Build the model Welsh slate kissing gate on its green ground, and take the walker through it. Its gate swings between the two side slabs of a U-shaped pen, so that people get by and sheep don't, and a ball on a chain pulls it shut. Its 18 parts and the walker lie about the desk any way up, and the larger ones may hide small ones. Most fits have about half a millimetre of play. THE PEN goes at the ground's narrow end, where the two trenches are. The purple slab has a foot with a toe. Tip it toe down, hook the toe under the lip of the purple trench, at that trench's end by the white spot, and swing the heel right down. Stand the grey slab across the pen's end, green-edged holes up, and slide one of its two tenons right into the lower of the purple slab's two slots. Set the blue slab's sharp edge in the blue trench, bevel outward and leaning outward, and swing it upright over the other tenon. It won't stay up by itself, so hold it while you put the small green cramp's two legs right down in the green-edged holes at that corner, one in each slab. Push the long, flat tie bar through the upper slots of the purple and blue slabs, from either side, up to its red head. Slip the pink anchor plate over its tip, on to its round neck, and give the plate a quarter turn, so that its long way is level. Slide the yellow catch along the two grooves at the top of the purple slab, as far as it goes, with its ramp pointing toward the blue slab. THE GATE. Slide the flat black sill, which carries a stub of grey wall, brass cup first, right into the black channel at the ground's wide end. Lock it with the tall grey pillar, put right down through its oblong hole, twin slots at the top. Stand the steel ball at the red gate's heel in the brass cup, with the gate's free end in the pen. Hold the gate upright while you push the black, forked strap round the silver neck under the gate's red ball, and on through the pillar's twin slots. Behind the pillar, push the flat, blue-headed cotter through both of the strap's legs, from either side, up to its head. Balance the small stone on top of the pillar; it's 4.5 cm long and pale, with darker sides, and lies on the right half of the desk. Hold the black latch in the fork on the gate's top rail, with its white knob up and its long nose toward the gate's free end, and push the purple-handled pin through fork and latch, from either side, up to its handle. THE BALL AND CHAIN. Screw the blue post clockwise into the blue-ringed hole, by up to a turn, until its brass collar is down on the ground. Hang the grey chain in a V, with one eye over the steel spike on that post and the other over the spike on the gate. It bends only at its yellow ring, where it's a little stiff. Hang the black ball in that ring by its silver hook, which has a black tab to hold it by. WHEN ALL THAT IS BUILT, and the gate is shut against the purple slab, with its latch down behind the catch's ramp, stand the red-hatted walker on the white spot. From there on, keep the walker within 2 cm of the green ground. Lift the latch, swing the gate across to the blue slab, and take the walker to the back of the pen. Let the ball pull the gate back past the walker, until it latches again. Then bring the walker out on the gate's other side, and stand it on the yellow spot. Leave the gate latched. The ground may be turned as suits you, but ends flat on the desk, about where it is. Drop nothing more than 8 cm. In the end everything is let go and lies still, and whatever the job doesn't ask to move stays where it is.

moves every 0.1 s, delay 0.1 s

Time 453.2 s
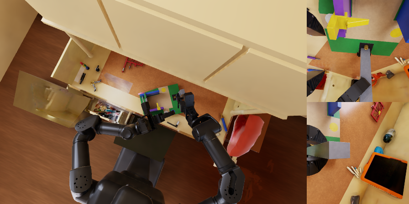C583 R546746292485571568598500521022e582672177 L533754262574559532556419519070e403726233

R500502500
R500503500
R500503500
R501503500500499501490
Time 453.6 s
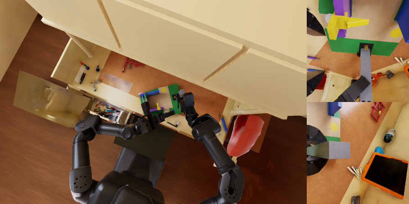C583 R546747292485571569598500521022e582672177 L533754262574559532556419519070e403726233

R501502500
hold
hold
hold
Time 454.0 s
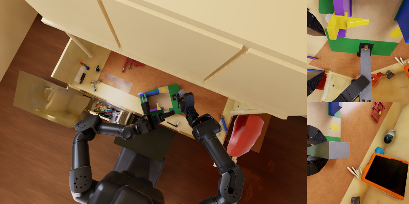C583 R547748292484571568598500522022e582673177 L533754262574559532556419519070e403726233

hold
R500502500
R499504500
R499504500
R499503500
R499503500
R499503500
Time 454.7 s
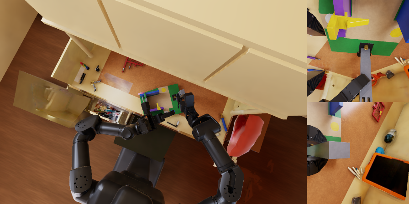C583 R547749292484571568598501522022e582673177 L533754262574559532556419519070e403726233

R499503500
R499503500
R499503500
R499503500
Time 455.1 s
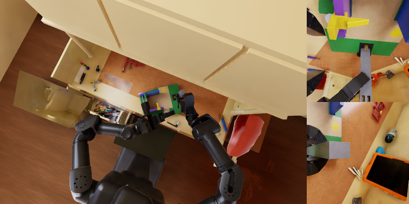C583 R547750292484571568598501522022e582674177 L533754262574559532556419519070e403726233

R499504500
R499504500
R499503500
R499503500
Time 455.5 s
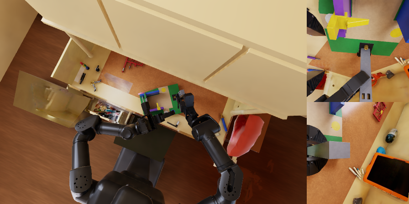C583 R547751292484571569598501522022e582674177 L533754262574559532556419519070e403726233

R499502500
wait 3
R499500500
R500499501
R500499501500501500514
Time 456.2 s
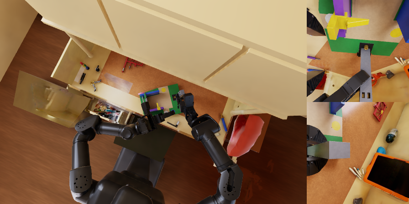C583 R547752292484571568598501522022e582675177 L533754262574559532556419519070e403726233

R500499501500501500510
R500500501501500500509
hold
hold
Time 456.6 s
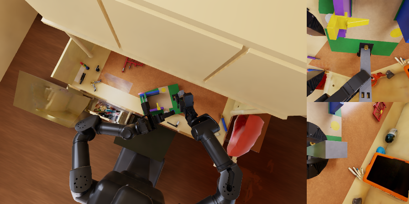C583 R546751293484571569598500522031e581675177 L533754262574559532556419519070e403726233

R502500499
hold
hold
hold
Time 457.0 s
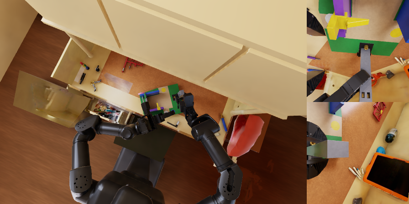C583 R547752293484571569598500522031e582675177 L533754262574559532556419519070e403726233

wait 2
R501497497 L495498497501500501460
R501495494 L491495494503500502460
R501492493 L489494492503500502465
R500494494 L492496493502500501484
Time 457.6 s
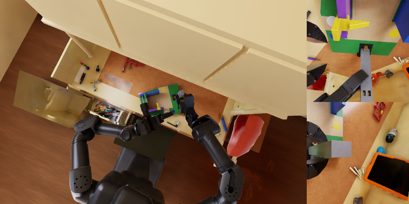C583 R547751291485571569598500522031e583674176 L530753261573559534557420517037e402726233

R500493495 L491497495503500502495
R501492494 L488498495504500503500
R501490493 L487497494505500503500
R501490493 L487496494505500503500
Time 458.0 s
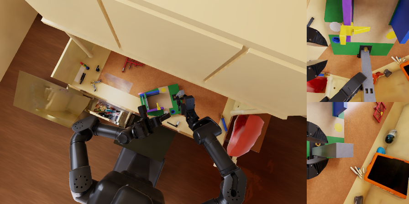C583 R547748288484571569598500522031e585673173 L526751258571560537560421513027e399725232

R501491493 L487497494504500504500
R502490493 L487497495504500504500
R501492494 L489496495504500502500
R500493496 L488497496504500502500e492501496
